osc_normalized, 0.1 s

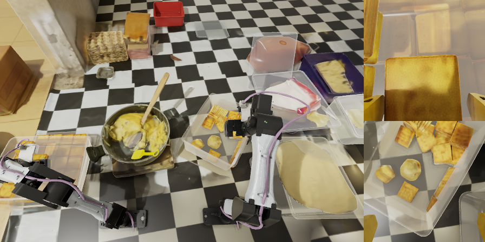R 282 -280 305, 47 -1 -88, 0 -100 2, 94. L 236 633 111, 56 12 -82, 3 -99 -12, 74. Camera -108 -17 967, 55 -3 -83, -3 -100 1

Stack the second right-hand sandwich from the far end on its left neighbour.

[0.000, 0.000, 0.000, 0.000, 0.000, 0.000, -0.96, -0.005, 0.004, 0.007, -0.004, 0.004, 0.004, -0.53]
